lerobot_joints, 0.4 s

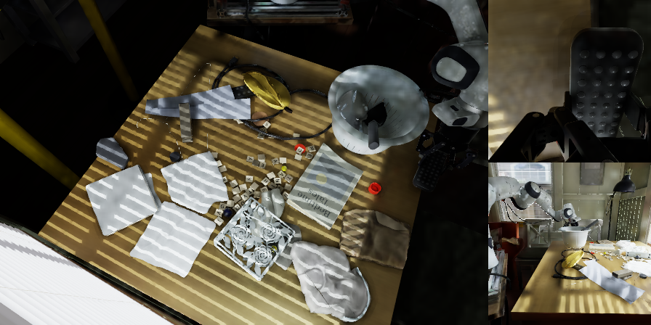R joints 45 75 -31 -51 16 134 64, 762 368 42, 33 -11 -94, 56 82 10, 56. Camera 1143 -170 834, -45 1 -89, 1 100 0
{"j1.pos": 44.7, "j2.pos": 74.5, "j3.pos": -31.2, "j4.pos": -50.8, "j5.pos": 16.1, "j6.pos": 134.0, "j7.pos": 64.1, "grip.pos": 64}

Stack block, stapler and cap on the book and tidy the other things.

{"j1.pos": 42.1, "j2.pos": 77.4, "j3.pos": -32.1, "j4.pos": -47.4, "j5.pos": 16.2, "j6.pos": 134.0, "j7.pos": 66.1, "grip.pos": 18}
